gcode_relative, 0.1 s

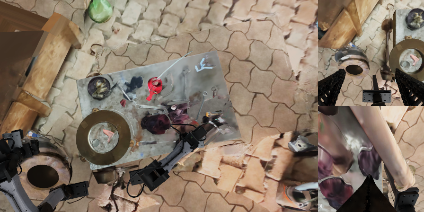R 129 -469 75, -1 0 -100, -99 13 1, 0. L 277 281 306, 45 2 -89, 1 -100 -2, 94. Camera 117 -317 1457, 18 -4 -98, -21 -98 0

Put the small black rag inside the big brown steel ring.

T1 G91 G1 X-0.3 Y0.3 Z-2.3
T2 G91 G1 X0.0 Y0.0 Z0.0 A0.0 B0.0 C0.0 S94.0
